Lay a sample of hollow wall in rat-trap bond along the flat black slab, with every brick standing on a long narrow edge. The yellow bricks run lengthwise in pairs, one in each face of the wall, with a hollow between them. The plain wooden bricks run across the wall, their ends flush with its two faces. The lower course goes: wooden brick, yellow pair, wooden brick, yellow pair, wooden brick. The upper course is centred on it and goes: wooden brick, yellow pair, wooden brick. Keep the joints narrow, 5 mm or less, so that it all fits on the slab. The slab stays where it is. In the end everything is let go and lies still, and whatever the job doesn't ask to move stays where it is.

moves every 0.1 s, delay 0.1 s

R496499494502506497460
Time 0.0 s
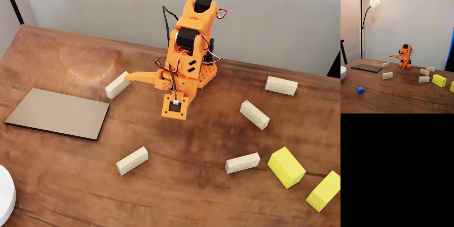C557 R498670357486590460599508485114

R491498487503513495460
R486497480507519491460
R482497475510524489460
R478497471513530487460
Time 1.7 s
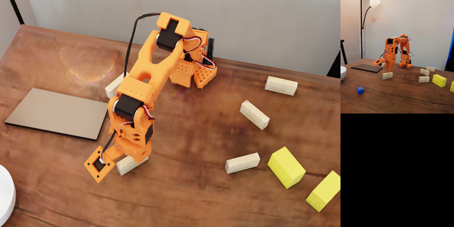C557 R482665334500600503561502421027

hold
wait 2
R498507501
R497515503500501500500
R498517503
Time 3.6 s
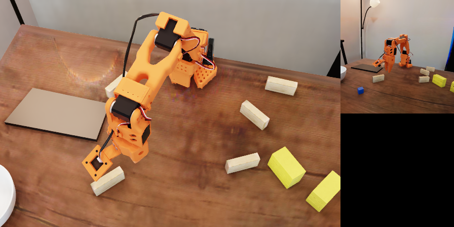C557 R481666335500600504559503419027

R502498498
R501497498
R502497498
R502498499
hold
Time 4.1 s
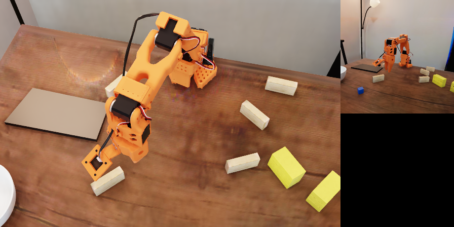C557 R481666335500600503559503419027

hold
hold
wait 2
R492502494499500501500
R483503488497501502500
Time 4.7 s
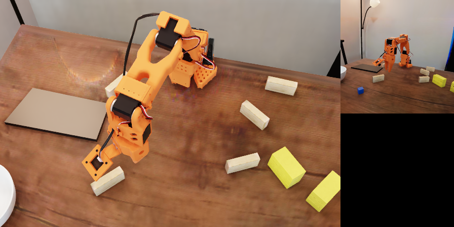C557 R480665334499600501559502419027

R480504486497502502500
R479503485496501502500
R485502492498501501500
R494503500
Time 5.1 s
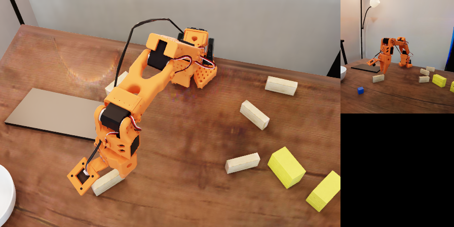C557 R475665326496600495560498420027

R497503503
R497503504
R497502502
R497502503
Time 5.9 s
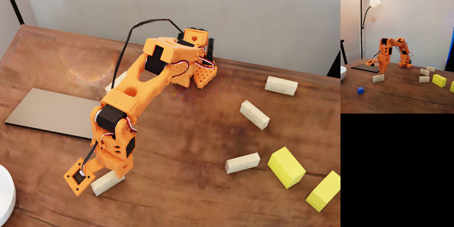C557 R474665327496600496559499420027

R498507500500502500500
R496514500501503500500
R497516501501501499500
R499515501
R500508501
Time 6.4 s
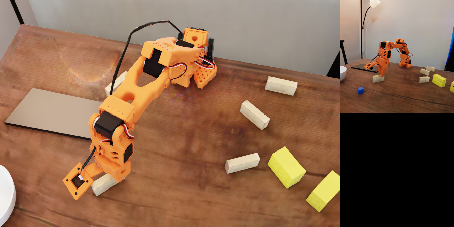C557 R473670327496600497558499419027

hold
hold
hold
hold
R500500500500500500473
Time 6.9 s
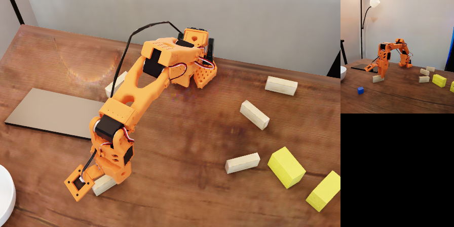C557 R473672327497600498558500419027

R500500499500500500473
R500500499500500500485
R500499500500500500487
R500500500500500500487
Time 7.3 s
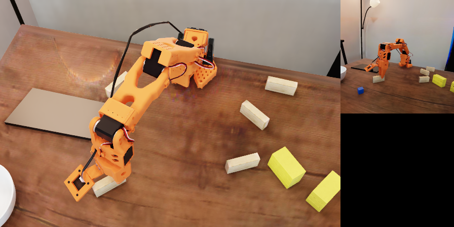C557 R473672327497600498558500419014

R500501500500500500487
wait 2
R501491501
R502482502
R499483502498493502490
R497485502496487503490
R497491508499483502490
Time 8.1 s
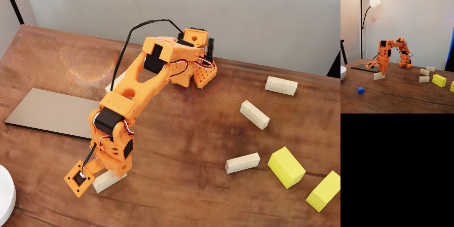C557 R473667329497600498564500423014

R497494510500479502490
R498495515501474502490
R499495517501469502490
R500496517501468501490
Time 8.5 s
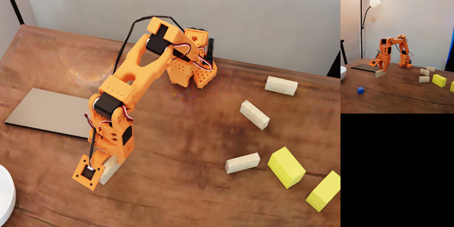C557 R472666334497600498588502452014

R501496517501468501490
R502496517501467501490
R502496516501467500490
R502497513501473500490
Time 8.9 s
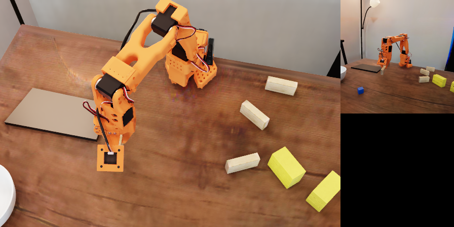C557 R473665342499600501600501501014

R502498511500478501490
R502499509499481501490
R502501508500484501490
R502506506500487501490
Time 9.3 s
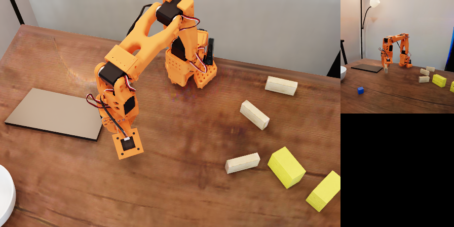C557 R474665346500600502594500534014

R501512505500489501490
R500507502500494501490
hold
hold
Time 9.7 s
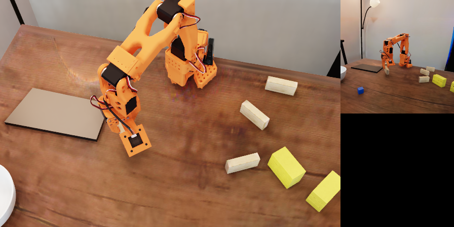C557 R474668348500600502589500545014

hold
R500502500500500500490
R501505500
R501507501
R501506501501501500490
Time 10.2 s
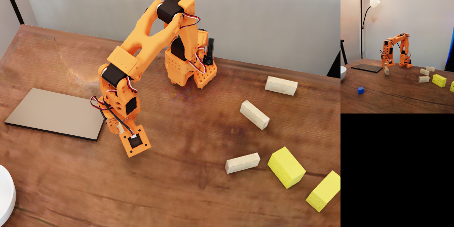C557 R474669348499600501589501545014

R501505501
R501506500
R502505501
R501503501
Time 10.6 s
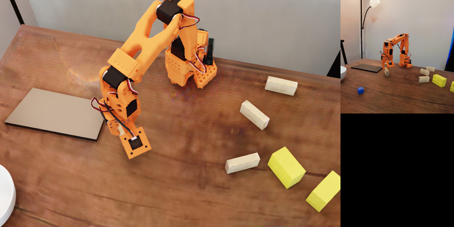C557 R474670348498600501589501546014

hold
hold
R501501500500500500540
R501501500500500500540
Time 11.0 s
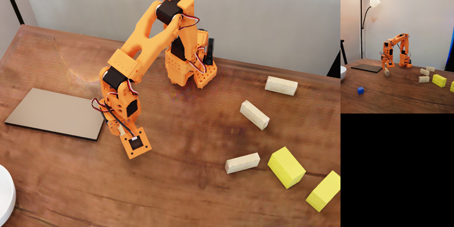C557 R474670348499600501589501546018

R501501500500500500540
R500501500500500500530
R500500500500500500517
R500500500500500500507
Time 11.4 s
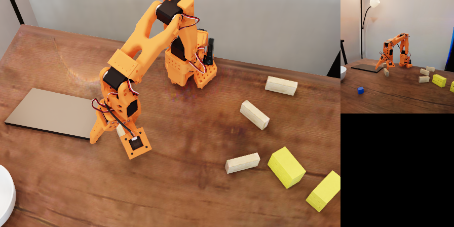C557 R474671348498600501589501546066

hold
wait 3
R503493499
R505486498500498500500
R503483500498493501500
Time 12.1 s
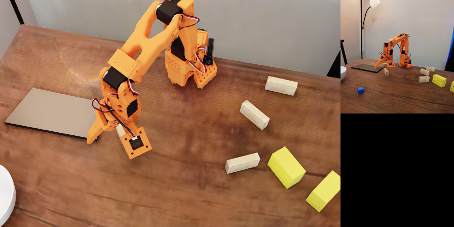C557 R475670349500600502589499545070

R498482500496489503500
R498488499496486504500
R499493498496484505500
R500496499496478506500
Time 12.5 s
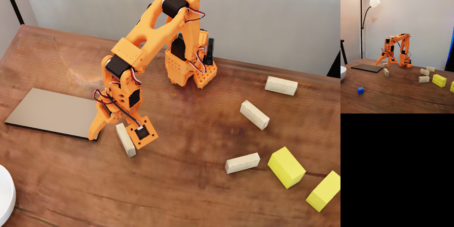C557 R475665349497600498580504559070

R500498500496473507500
R500498501497471509500
R500498502497470510500
R500498502498470511500
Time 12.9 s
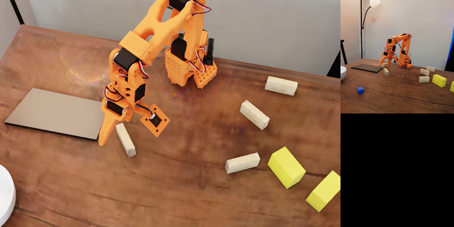C557 R476665349489599490548514587070

R500499502499469511500
R500499502500469512500
R500499503500470513500
R500499503501472513500
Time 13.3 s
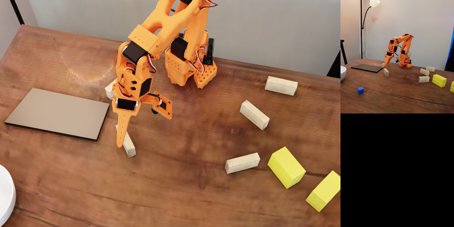C557 R476665349481596482499518598070

R500499504502473513500
R499499502502478511500
R499499502501484509500
R499499501500492506500
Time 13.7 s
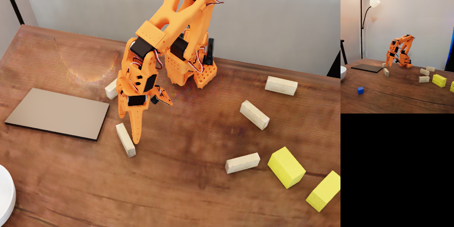C557 R477665350474593475460513591070

R499498501
R499498500
R499498500
R499499501
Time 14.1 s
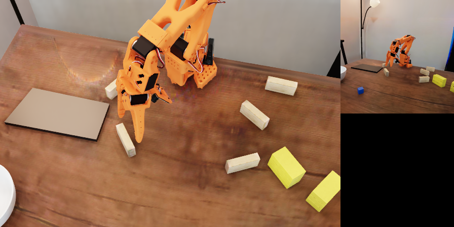C557 R477665350472592474456512589070

hold
hold
hold
hold
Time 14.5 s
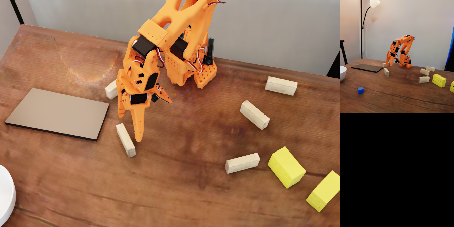C557 R477665351471592474456512589070

hold
R498508499501499500500
R495516498503497500500
R498519499504498498500
R499517499
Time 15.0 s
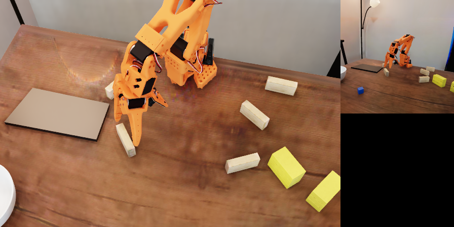C557 R475668349470591473453511588070

R498515499
R499515500
R500510501
R501505502
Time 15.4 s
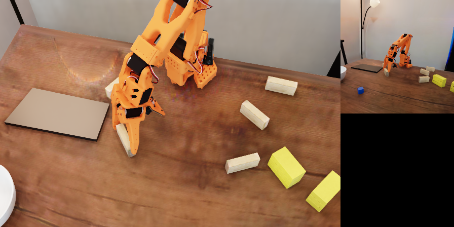C557 R474673348470592473453510588070

R501502501
R501502500
R501502500
R501502501
hold
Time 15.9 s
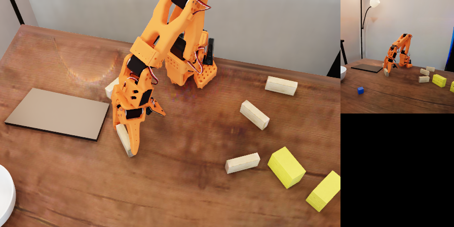C557 R474674349471592474454510588070

hold
R500500500500500500460
R501500500500500500460
R501501500500500500460
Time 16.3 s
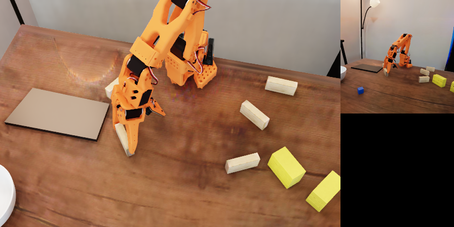C557 R474674349471592474453510588063

R501501500500500500460
R501500500500500500460
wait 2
R501492500
R501483501
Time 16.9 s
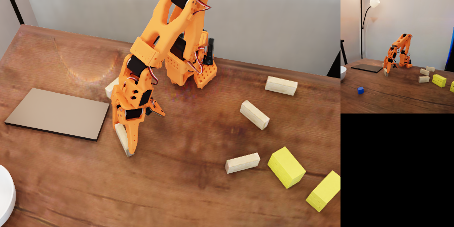C557 R474674349471592474454510588063

R488481500499506501490
R476484500498511501490
R459488505498517502490
R449493510499521501490
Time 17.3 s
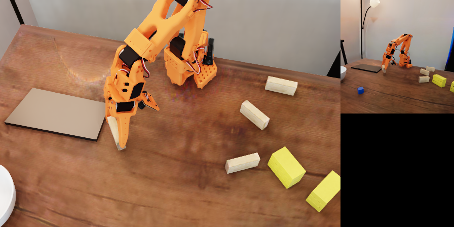C557 R468668350469592477462510592063

R443493519498523501490
R441493526498524501490
R446494531498523501490
R452494532499520501490
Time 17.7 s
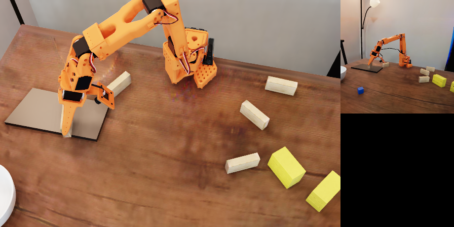C557 R445666358464592487493511599063

R463496529499516501490
R471498524499512502490
R479505518500508501490
R483511514500505502490
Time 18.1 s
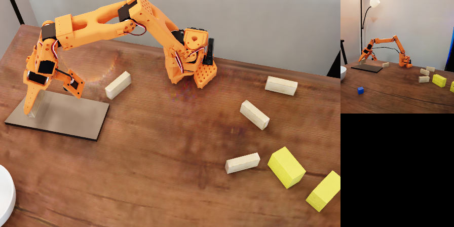C557 R430666368462592494513512598063

R491507507
R496499503
R497495501
R497496501
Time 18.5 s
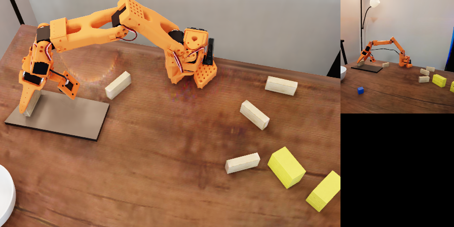C557 R428670370463593495517511598063

R497496501
R497496501
R498497502
R499498501
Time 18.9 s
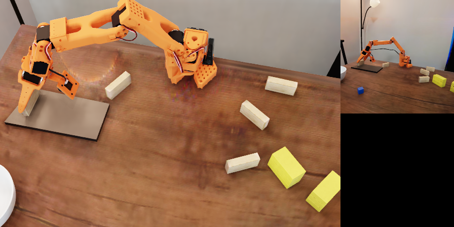C557 R428669370461592495517512598063

hold
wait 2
R498502501
R496504501500500501490
R495505501500499502490
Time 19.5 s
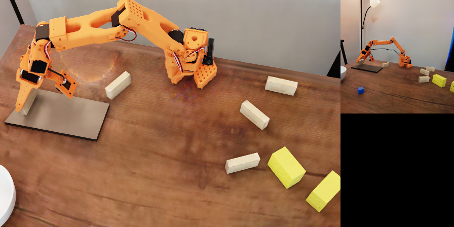C557 R427669371460592495517512598063

R497506501
R497506501
R498504500
hold
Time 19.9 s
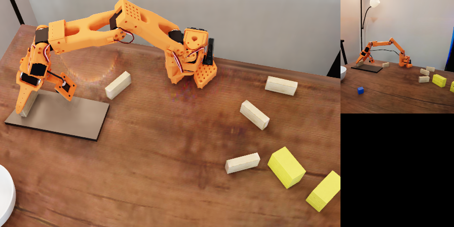C557 R426671371460592496517512598063

hold
hold
hold
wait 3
R500500500500500500514
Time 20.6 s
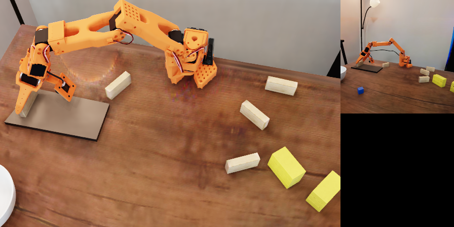C557 R426671371460592496517512598063

R500500500500500500508
R500500500500500500505
hold
hold
